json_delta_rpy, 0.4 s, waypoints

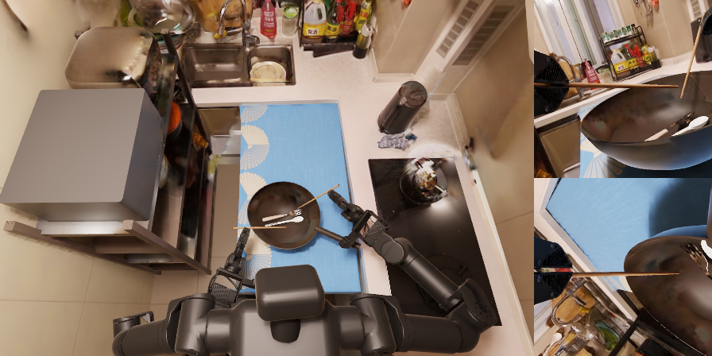R 477 -216 218, 77 47 -43, -6 73 68, 5. L 324 126 205, 94 -28 -20, -9 35 -93, 5. Camera 49 36 1350, 40 1 -92, 0 -100 -1

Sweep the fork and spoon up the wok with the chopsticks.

{"right": {"position": {"x": -9.0, "y": 8.2, "z": 1.6}, "rotation": {"roll": -7.6, "pitch": -3.9, "yaw": 0.9}, "grip": 0.00}, "left": {"position": {"x": 1.4, "y": -14.8, "z": 5.4}, "rotation": {"roll": 26.8, "pitch": -3.5, "yaw": -2.7}, "grip": 0.00}}
